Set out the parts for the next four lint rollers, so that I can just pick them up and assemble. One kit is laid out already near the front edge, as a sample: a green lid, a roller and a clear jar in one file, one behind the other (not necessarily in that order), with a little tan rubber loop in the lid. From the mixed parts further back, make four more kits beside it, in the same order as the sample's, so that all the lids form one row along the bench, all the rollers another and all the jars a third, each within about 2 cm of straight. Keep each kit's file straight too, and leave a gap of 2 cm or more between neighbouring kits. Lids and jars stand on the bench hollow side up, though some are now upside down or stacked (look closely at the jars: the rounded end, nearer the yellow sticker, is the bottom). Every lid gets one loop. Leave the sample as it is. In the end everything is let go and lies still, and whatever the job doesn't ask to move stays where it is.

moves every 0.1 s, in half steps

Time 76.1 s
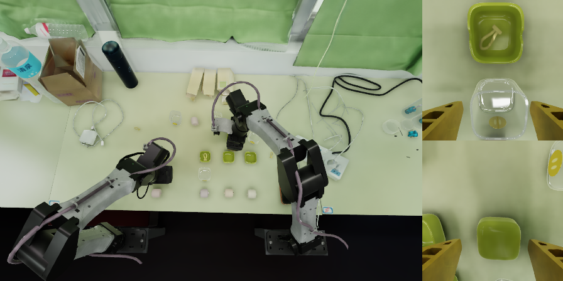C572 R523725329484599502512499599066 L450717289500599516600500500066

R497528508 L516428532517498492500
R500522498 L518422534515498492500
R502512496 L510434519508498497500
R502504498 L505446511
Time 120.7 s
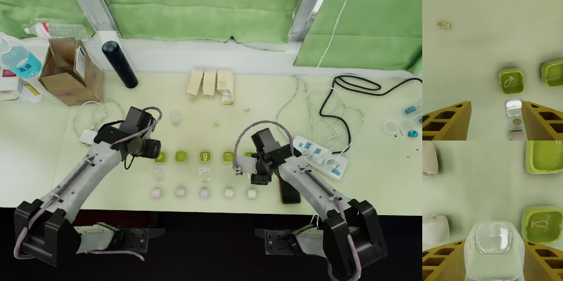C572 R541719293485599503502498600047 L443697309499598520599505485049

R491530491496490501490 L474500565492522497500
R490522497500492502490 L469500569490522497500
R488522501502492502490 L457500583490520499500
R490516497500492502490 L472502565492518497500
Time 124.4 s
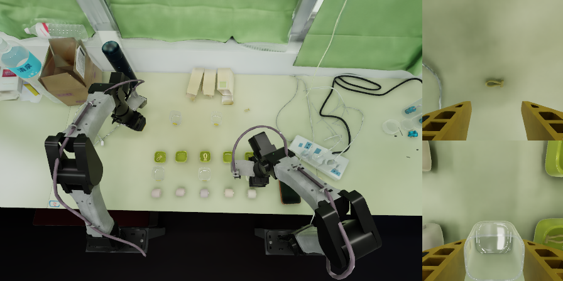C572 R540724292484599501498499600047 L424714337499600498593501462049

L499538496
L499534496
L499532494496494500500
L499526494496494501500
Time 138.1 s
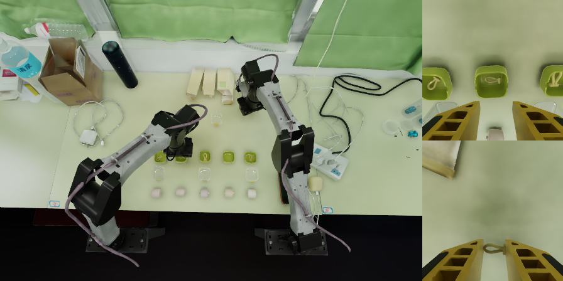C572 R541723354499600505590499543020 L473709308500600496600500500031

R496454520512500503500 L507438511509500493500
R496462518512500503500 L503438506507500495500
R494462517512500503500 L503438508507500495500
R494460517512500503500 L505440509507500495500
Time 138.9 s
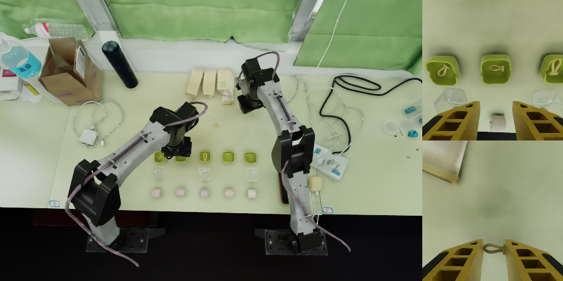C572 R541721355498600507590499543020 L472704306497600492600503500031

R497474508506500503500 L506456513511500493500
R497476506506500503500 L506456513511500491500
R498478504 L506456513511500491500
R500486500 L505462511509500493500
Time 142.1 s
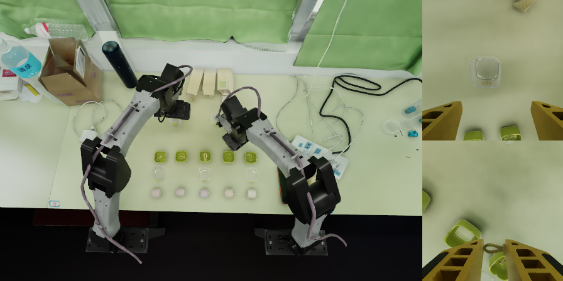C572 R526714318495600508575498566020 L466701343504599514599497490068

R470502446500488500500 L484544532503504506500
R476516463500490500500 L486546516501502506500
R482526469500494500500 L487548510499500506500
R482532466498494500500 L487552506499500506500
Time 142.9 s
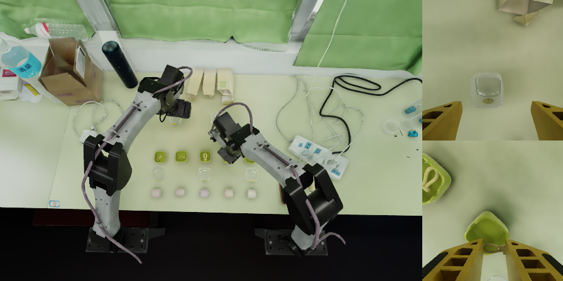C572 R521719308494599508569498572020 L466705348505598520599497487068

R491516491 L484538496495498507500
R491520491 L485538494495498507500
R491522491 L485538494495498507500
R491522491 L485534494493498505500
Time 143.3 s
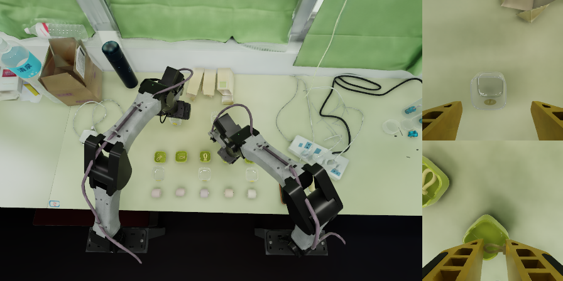C572 R521721309493599510569497572020 L465708347504598519599499487068

R493520489 L490524499
R494518487 L494514499
R494518487 L498508500
R493516489
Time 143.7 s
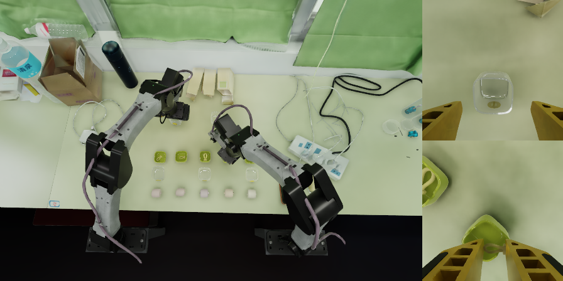C572 R521721308493599510569497572020 L464710347502598517599500488068

R493516489
R493516489
R493514491
R497514494
R500512496
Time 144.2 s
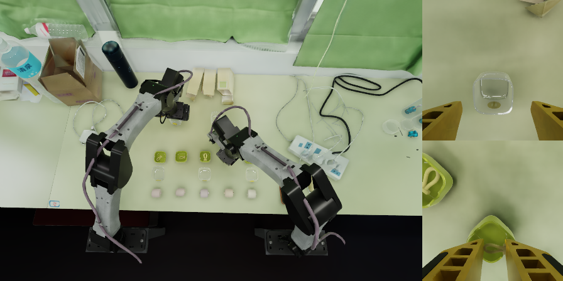C572 R520722307494599509569498572020 L464710347502599517599500488068

R500510498
R500506498
hold
hold
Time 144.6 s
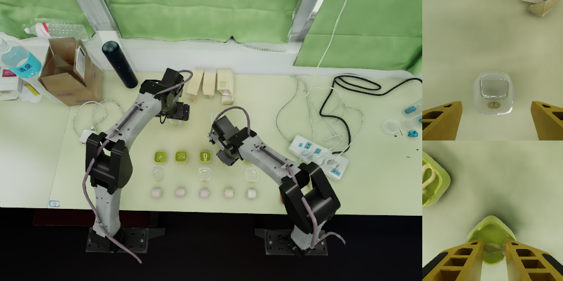C572 R520723307494599508569498572020 L464710347502599517599500488068

hold
L498512498
L499524496498500502500
L495530489
L495528491
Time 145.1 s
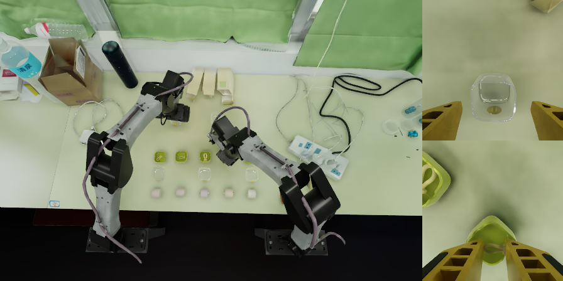C572 R520723307494599508569498572020 L464713347502599517599500488068

L497520494
L498516498
L500514502
L500518502502500500500
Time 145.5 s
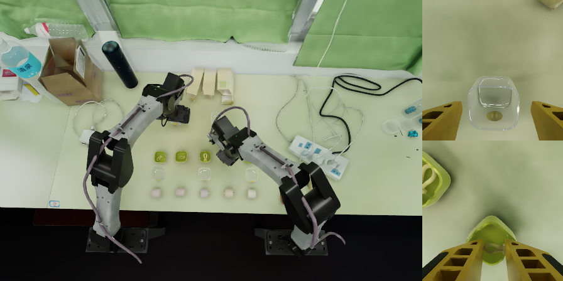C572 R520723307494599508569498572020 L464716347502599517599500488068

L498520502
L498516500
L498510500
L498504500
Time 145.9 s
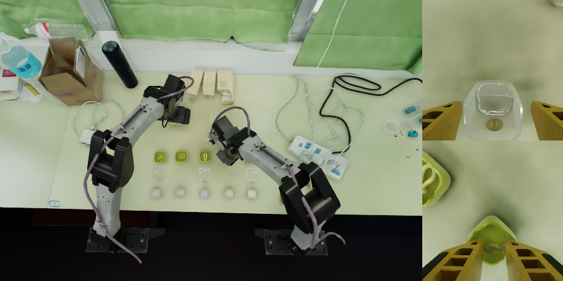C572 R520723307494599508569498572020 L464719347502598517599500488068

hold
hold
hold
R500500500500498500514 L498500500500500500466
R500500500500498500512 L498500500500500500466
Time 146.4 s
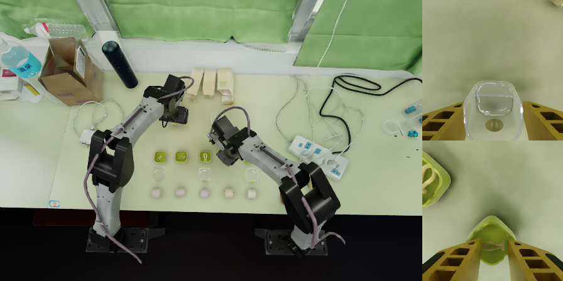C572 R520723307494599508569498572028 L464719347502598517599500488048

R500500500500498500507 L498500500500500500483
L498500500500500500489
L498500500500500500489
L498500500500500500489
R490454517507502505500 L503452506508498497490
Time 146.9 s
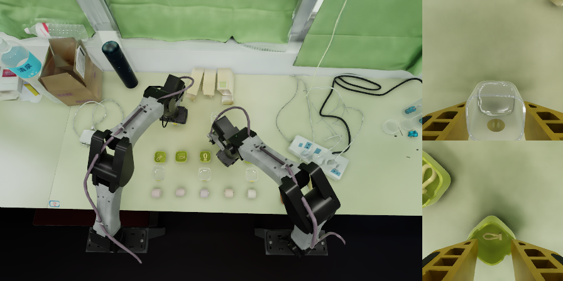C572 R521723307494600508569498572031 L464719347502598517599500488046

R480406532515506510500 L509402511517498494490
R476402547517516512500 L510398483513496496490
R472410561521524513500 L512396455511496495490
R483430556515530510500 L514404433506494497490
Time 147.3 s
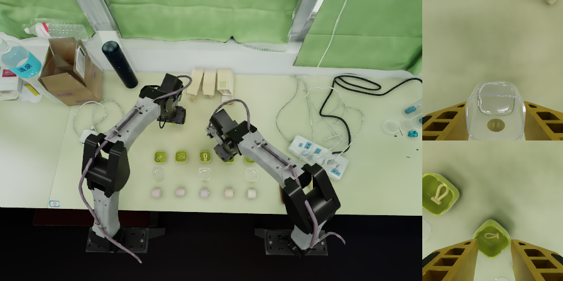C572 R518715311492599510572498569031 L463712343502598518599500488046

R490446545511528505500 L516428437504494497490
R492458551511532505513 L523446432504494497490
R493468556512534503513 L522454424504492497490
R492472564514538504507 L526452419509490495490
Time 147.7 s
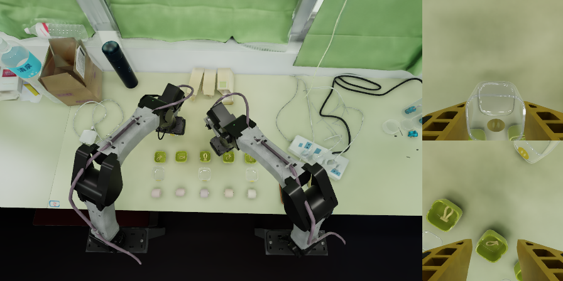C572 R515711316491599515580498560044 L464710330500599514599502489046

R498474552512532501500 L527446447513492494490
R499472556514534504509 L525448447513490492490
R498472562514536504509 L522456438511490493490
R495470572516540504500 L522460420507488495490
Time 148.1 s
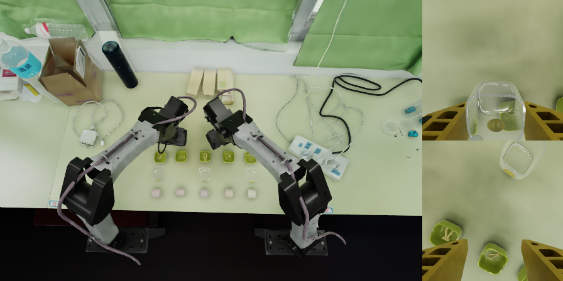C572 R512710321492598519587498549053 L466708319500599515600502491046

R497472576516542504509 L528458419509488493490
R499472574516544504509 L528458421511488491490
R501474575515544506500 L524462420511488491490
R503476577515546506507 L524472420509486493490
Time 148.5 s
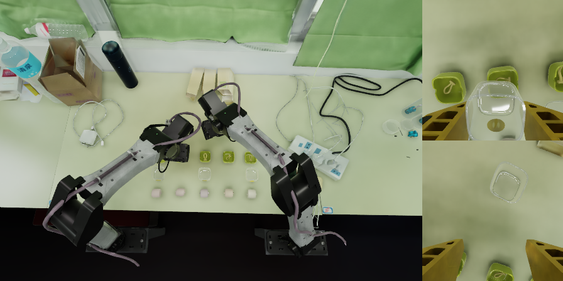C572 R508709329493597525594498535063 L469706304500599515600501493046

R504476577516546504507 L524482420509486493490
R506478577516546504500 L524490422509486493490
R507488573514540504500 L517508444507486495490
R509494570514536504500 L512520465505486495490
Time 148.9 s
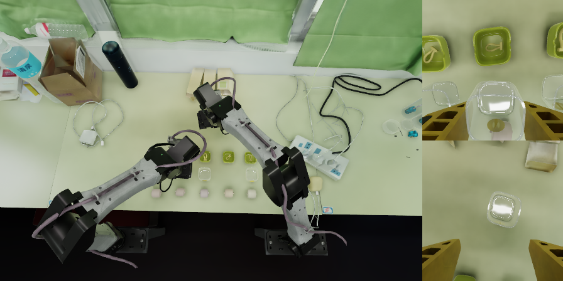C572 R506710338495595530598499519068 L471710292500599516600501496046

R512498562512530501500 L508528481504488497490
R513496554510526499500 L506526485502492498490
R514490546510520499500 L508516487502494500490
R516492536508516499500 L507514493
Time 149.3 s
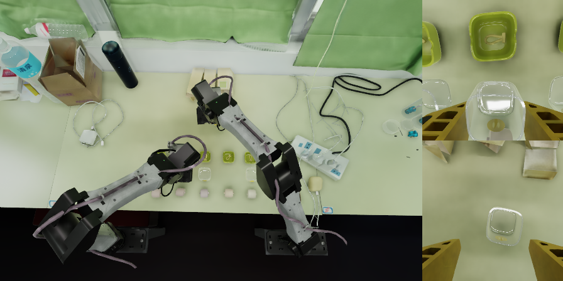C572 R505713342498595531599499512068 L472715290500599516600501499046

R519496529508514499500 L507512495
R519498525508512499500 L506512497
R519500523506512499500 L506510497
R524508517504510497500 L506510497
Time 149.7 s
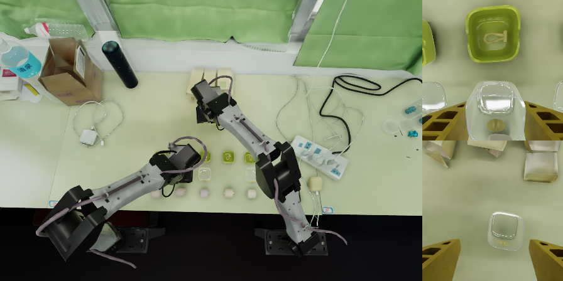C572 R504714343497594533599500511068 L472717290499599516600501499046

R526514515502510496500 L506508497
R527520513502510496500 L506508497
R527518511501510494500 L506504497
R527512509501510494500 L506500497
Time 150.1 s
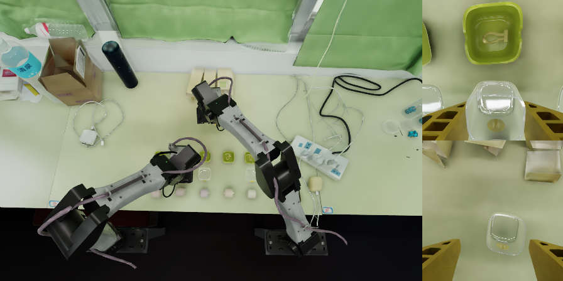C572 R504716343497594533599500510068 L472719290499599516600501499046

R525506511502510496500 L506500497
R525504511502510496500 L507500495
R525502511502510496500 L507498495
R523498513502510496500 L504500497
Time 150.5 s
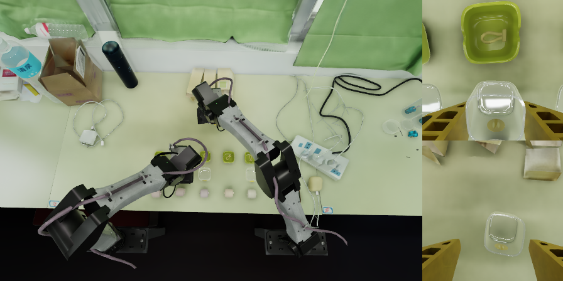C572 R505717344498595532600499509068 L472719290499599517600501500046

R521498513502508496500 L504500499
R513498508502506496500 L502498498
R506498503
R502500500
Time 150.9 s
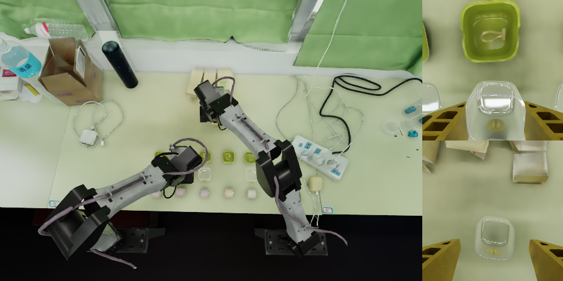C572 R507716345501594534600497506068 L472719290499598517600501501046

hold
hold
hold
R499514496498506500500
R501526494496512500500
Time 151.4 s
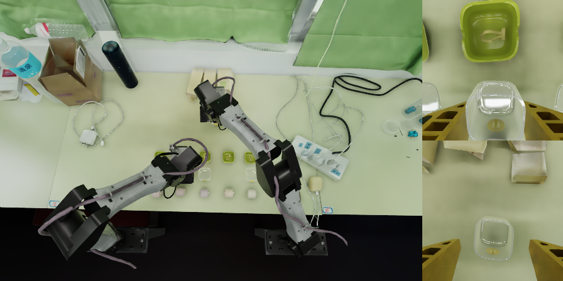C572 R508717345501594534600497504068 L472719290499599517600501501046

R501534494496514500500
R501534492496514500500
R499524492498510500500
R497518496500506500500
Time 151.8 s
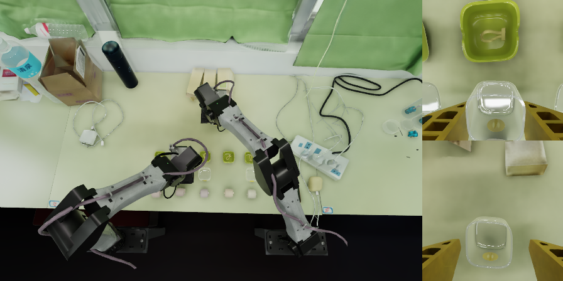C572 R509721344504595532600497498068 L472719290499599517600501501046

R494520499
R494524501502500500500
R492526501502500500500
R494524497
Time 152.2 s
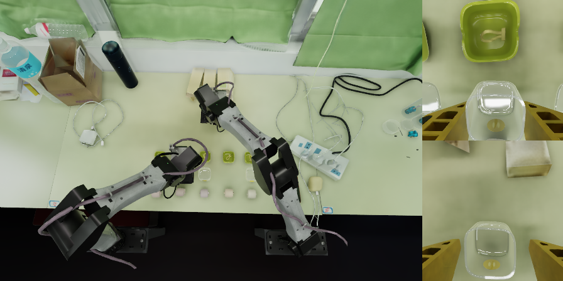C572 R508723345504594533600497496068 L472719290499599517600501501046

R494518497
R495512495
R495508495
R494506497
R494506497
R494506497
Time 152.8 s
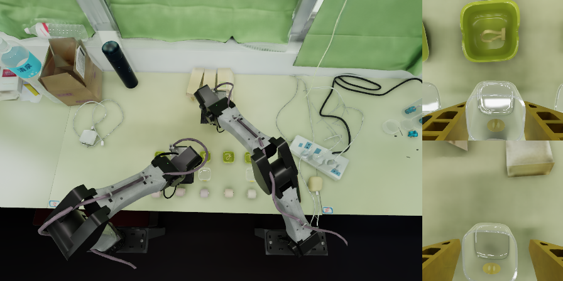C572 R508724345504594533600497496068 L472719290499599517600501501046

R495506495
R495506495
R495504495
R496502498
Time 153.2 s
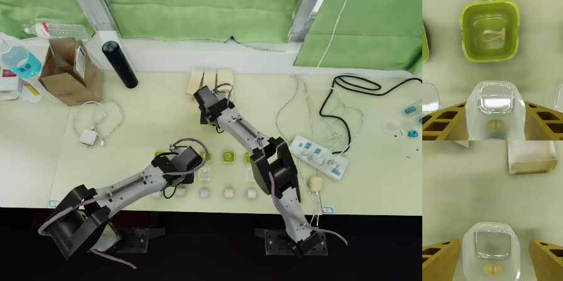C572 R508725345504594533600497496068 L472719290499599517600501501046

hold
hold
hold
R500498500500500502465 L502500500500500498523
R500498500500500502465 L502500500500500498523
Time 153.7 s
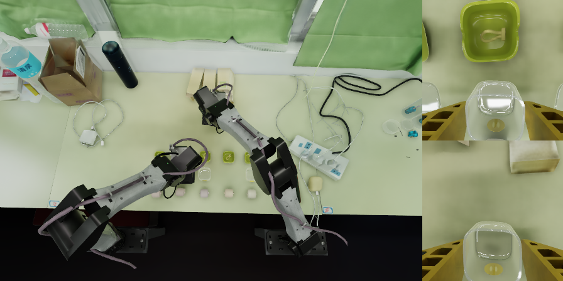C572 R508725345504594533600497496048 L472719290499599517600501501060

R500498500500500502483 L500500500500500498515
R500498500500500502489
R500498500500500500489
R500498500500500500489
R496448503507500505490 L511452511507500493500
R489398509515500510490 L521404523514500486500
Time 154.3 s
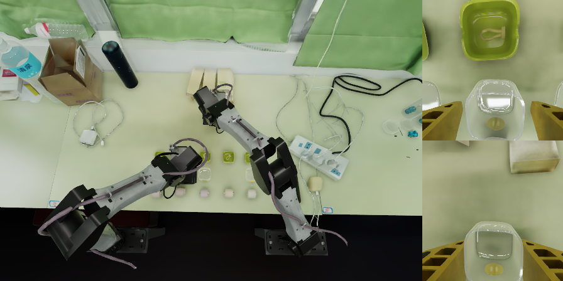C572 R508725344504594533600497496045 L472717289499599516600501500067

R497394479511498509490 L504384529516500486500
R503392456509498507490 L486386534518500486500
R508404435505498505490 L457408525511500495500
R505428442 L457438519506500499500
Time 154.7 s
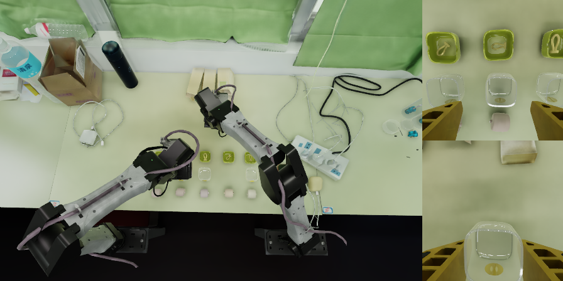C572 R509716337503594533600498497045 L468702292503598521600497502067

R508448438 L452454516506504501500
R510458433506498503490 L438462512506504501500
R509454429507498505490 L420466510506504503500
R504448448509498505490 L431478503503506504500
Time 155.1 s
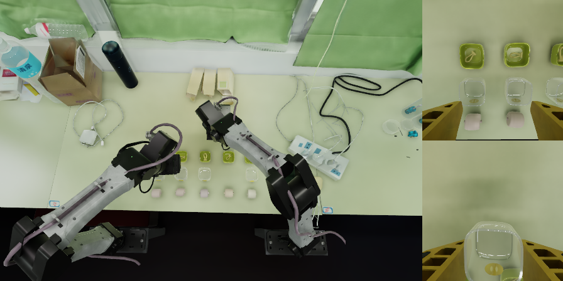C572 R512715324504595530600496499045 L459696295503597525600496503067

R504448450511500505490 L430486499501506506500
R507454444511500505490 L423486501499506506500
R511458431509500505490 L413480505501506504500
R506458450509500505490 L433484504501508504500
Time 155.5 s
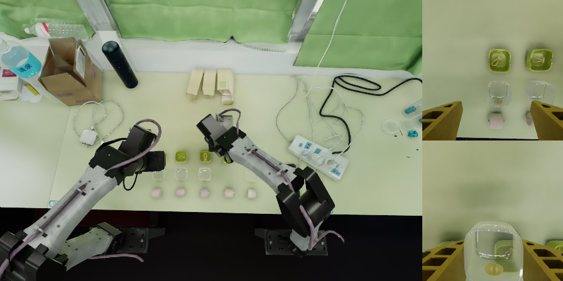C572 R514713313503595531600497501045 L446692297501596527600498504067

R506460452509502505490 L439480504503510504500
R509464447509502505490 L435478506503510504500
R510466433509500505490 L424468513506508503500
R506464450509502507490 L440470511506508501500
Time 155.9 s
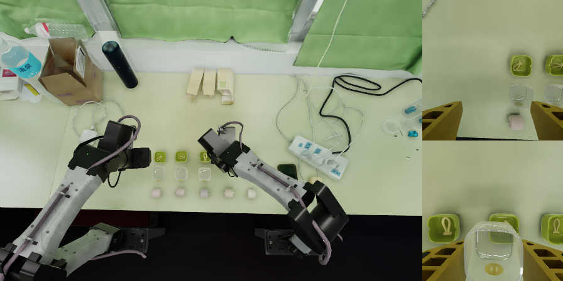C572 R516713302502595531600497502045 L435689298499596528600500504067

R506472450509502507490 L446472511506510501500
R509484443509502505490 L446470515506510501500
R513492429508500503490 L437468516506508501500
R508506449506502503490 L450474514506508501500
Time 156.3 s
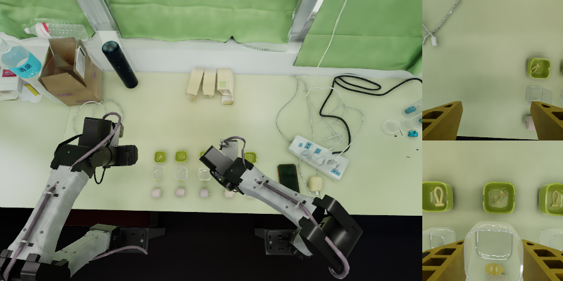C572 R518714292502595531600497503045 L426688300499596528600500505067

R503516474506504503490 L467482508504510500500
R503524490506504503490 L477488505502510500500
R503522492 L481488506500508500500
R505520493504502499490 L483490506
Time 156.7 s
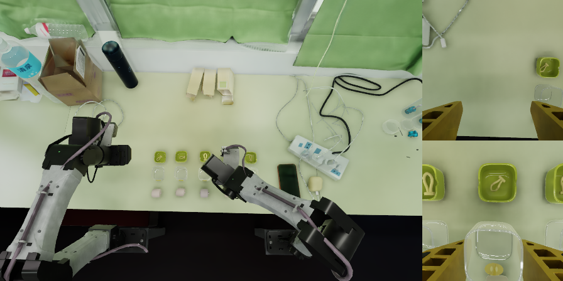C572 R518720288501595532600499502045 L420687300499596527600501502067

R502512496 L489490507
R500510500 L495492507
R500512502 L497492506
R500514502 L497492506
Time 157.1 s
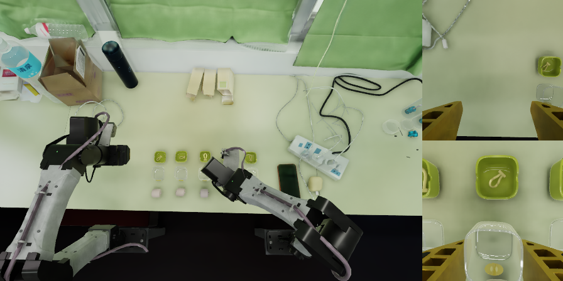C572 R518722287501595533600499502045 L420687300499596527600501500067

R502514502 L497492506
R501514504 L497492506
R500512504 L499492506
R501506504 L500496504
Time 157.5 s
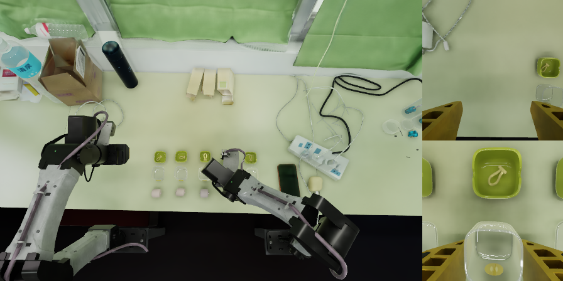C572 R518725287501595532600499502045 L419686300500596528600500500067

hold
R500496504
R500496504
R500496504
R500496504
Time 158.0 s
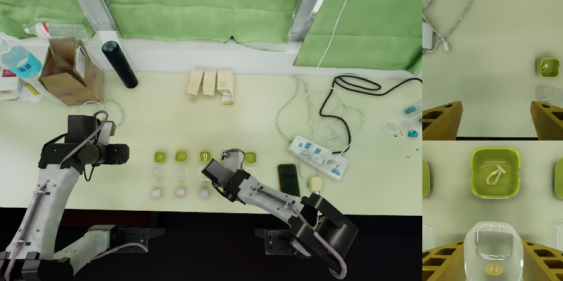C572 R519725287501594533600498502045 L419686301500596528600500500067

R500496504
R498498502
hold
hold
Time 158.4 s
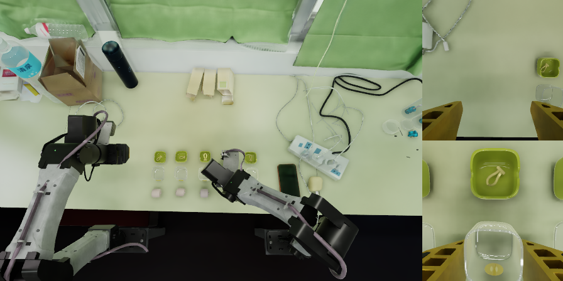C572 R519725287502594534600497502045 L419686301500596528600500500067

hold
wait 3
R498498502500500500523
R498498502500500500523
R498498502500498500515
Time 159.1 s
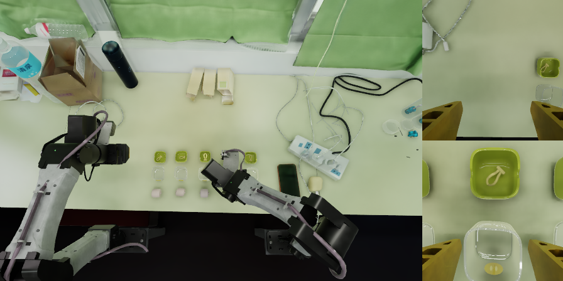C572 R519725287502594534600497502066 L419686301500596528600500500067

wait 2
R498496502
R486450512505500509500
R475402521512500516500
R504368529510500515500
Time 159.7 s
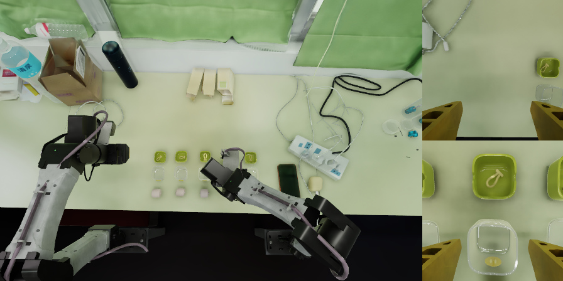C572 R519722287503594533600496502067 L419686301500596528600500500067

R540352531510500515500
R569392525503498508500
R578434518500496504500
R578464508494492499500
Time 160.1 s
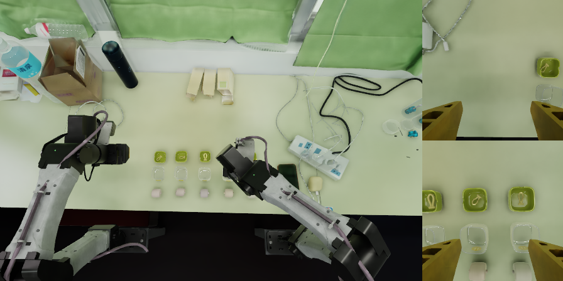C572 R529704292501593535600499499067 L419686301500596528600500500067

R561478499494492499500
R563480500494492499500
R571482499494492501500
R585480500494494501500
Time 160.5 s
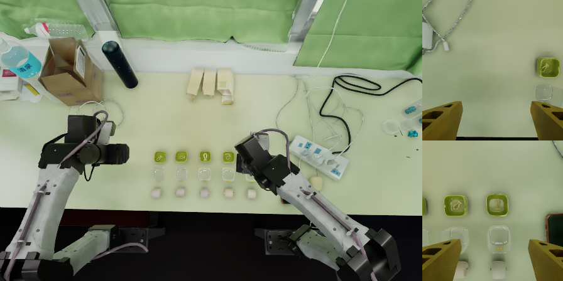C572 R541700294502594534600498498067 L419686301500596528600500500067

R565484496496492501500
R561480499496490501500
R562478502496490501500
R571466509500490502500
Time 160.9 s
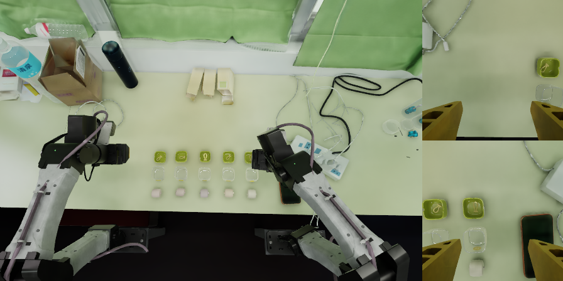C572 R553697296504595531600497498067 L419686301500596528600500500067

R551462510503490504500
R545462512503488504500
R541466511501490506500
R541470509501490506500
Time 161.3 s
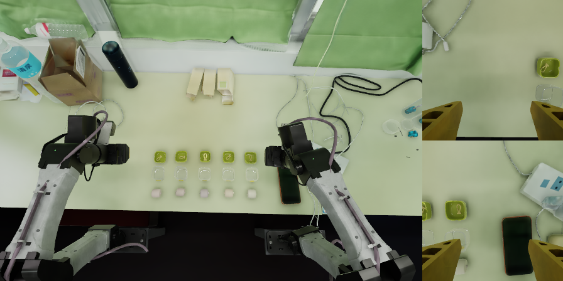C572 R563694297504595530600496498067 L419686301500596528600500500067

R533472508501490506500
R526476505503490504500
R520480504501492504500
R516486502501494506500
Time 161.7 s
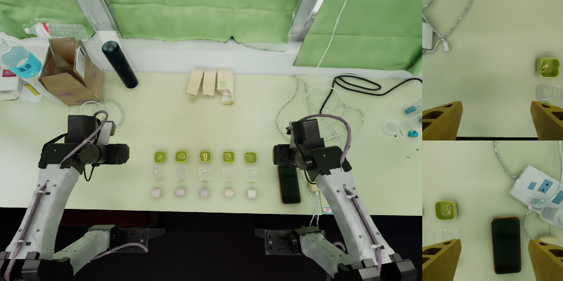C572 R568693298505596528600495500067 L419686301500596528600500500067

R514486502499494506500
R512490501499496506500
R510492501499496506500
R512494503497496506500
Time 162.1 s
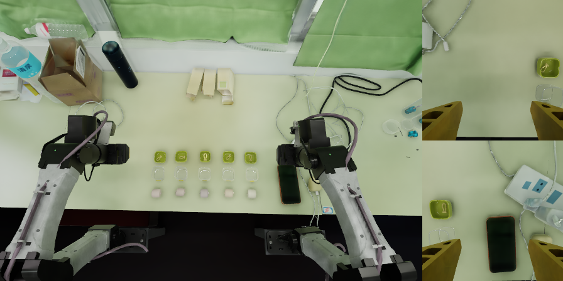C572 R571693298505596527600495501067 L419686301500596528600500500067

R508494503499496506500
R501492504501496506500
R496490501501496506500
R496490503501498506500
